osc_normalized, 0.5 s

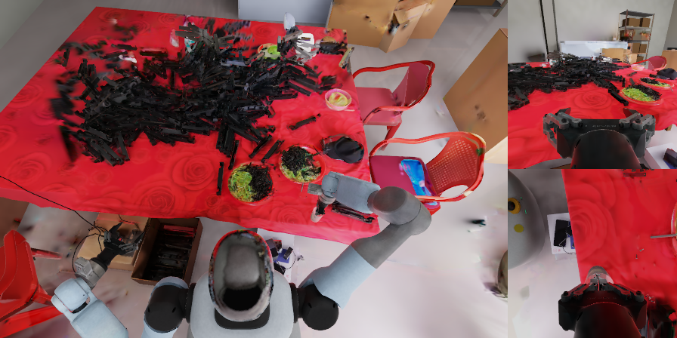R 428 -348 53, 0 0 -100, 96 -27 0, 4. L 298 447 213, 89 -37 -27, -38 -92 0, 104. Camera -90 -8 1246, 55 -2 -84, 0 -100 3

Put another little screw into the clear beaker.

[0.009, 0.000, -0.040, -0.004, 0.000, 0.003, 0.99, 0.000, 0.000, 0.000, 0.000, 0.000, 0.000, -1.00]
